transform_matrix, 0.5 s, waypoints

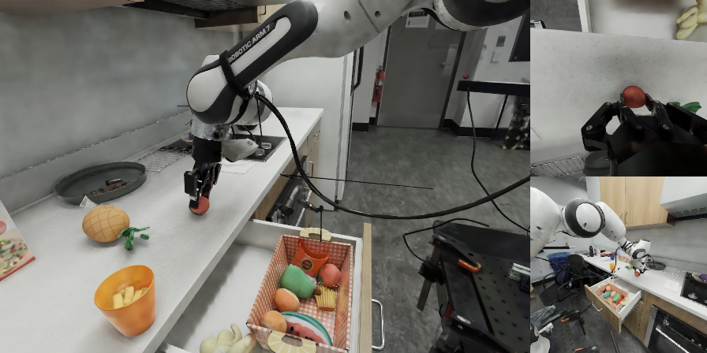R 777 16 235, 19 23 -95, -11 97 21, 49. Camera 382 468 577, 37 -82 -44, -92 -40 -4
matrix: -0.975 -0.113 0.190 0.777 -0.068 0.971 0.228 0.016 -0.210 0.210 -0.955 0.235; gripper: 0.049

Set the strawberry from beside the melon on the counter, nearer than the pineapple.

matrix: -0.975 -0.112 0.191 0.775 -0.067 0.972 0.226 0.016 -0.211 0.208 -0.955 0.237; gripper: 0.008
